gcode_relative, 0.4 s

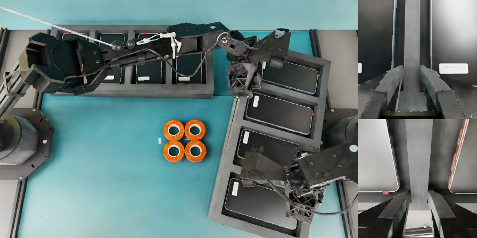R -120 -274 98, -9 -32 -94, 96 -27 0, 16. L 146 -202 106, -17 -63 -76, -96 26 0, 16. Camera -136 5 694, 29 1 -96, 0 -100 -1

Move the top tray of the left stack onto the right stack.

T1 G91 G1 X0.0 Y-0.8 Z0.0 A0.0 B0.0 C0.0 S0.0
T2 G91 G1 X-0.6 Y-0.5 Z0.2 A0.0 B0.0 C0.0 S0.0
